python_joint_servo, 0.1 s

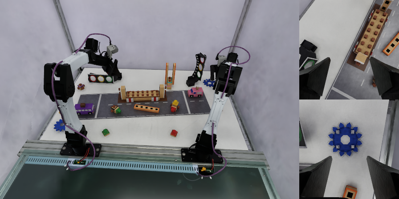R joints -23 129 104 -19 -23 -21, 557 -476 80, 76 11 -64, 15 -99 0, 70. L joints -4 96 84 -31 42 35, 428 177 215, 48 -71 -51, -84 -54 -4, 80. Camera -459 -83 819, 72 5 -69, 6 -100 -1
right.servo_j([-0.396, 2.253, 1.810, -0.325, -0.405, -0.364])
right.gripper.move(0.070)
left.servo_j([-0.071, 1.676, 1.459, -0.543, 0.741, 0.618])
left.gripper.move(0.080)

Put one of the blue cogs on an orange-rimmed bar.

right.servo_j([-0.377, 2.257, 1.808, -0.320, -0.403, -0.361])
left.servo_j([0.009, 1.554, 1.405, -0.655, 0.639, 0.556])
